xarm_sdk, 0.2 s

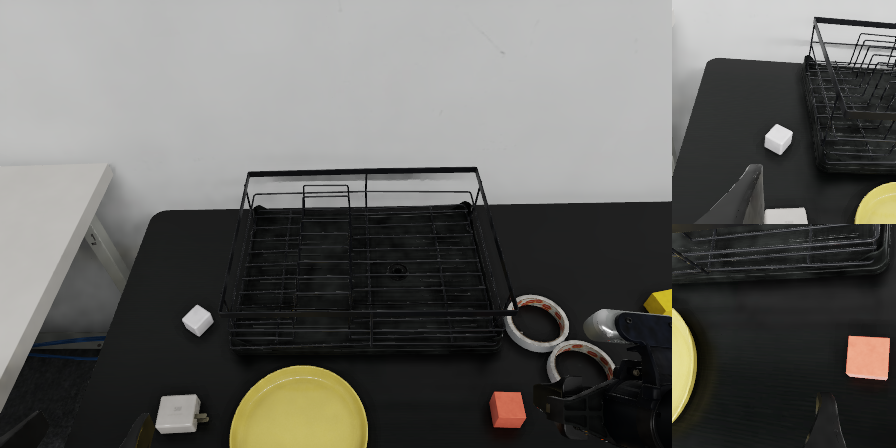R 220 -183 172, 53 30 -79, 6 -95 -32, 49. L 175 277 247, 93 -13 -33, -10 -99 10, 100. Camera 13 40 679, 68 2 -73, -2 -100 -4
right.set_servo_cartesian([219.5, -183.3, 171.8, -158.1, -31.1, -7.9])
right.set_gripper_position(417)
left.set_servo_cartesian([174.9, 277.2, 247.5, 163.4, -69.8, 9.7])
left.set_gripper_position(850)

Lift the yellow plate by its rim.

right.set_servo_cartesian([228.3, -150.8, 158.5, -156.9, -26.4, -8.1])
right.set_gripper_position(402)
